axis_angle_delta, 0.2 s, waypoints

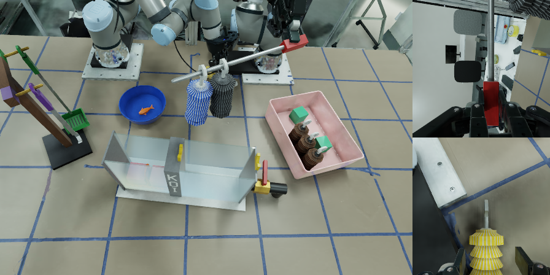R 114 140 73, 14 31 -94, 90 -43 0, 65. L 459 214 494, 94 10 -34, -33 -11 -94, 20. Camera 874 6 796, -50 7 -87, 2 100 7

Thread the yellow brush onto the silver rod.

right position: 0.0 -0.3 -0.4; rotation: -0.04 -0.11 -0.99 1.5; gripper: 6.6
left position: 0.0 0.0 0.0; gripper: 0.0
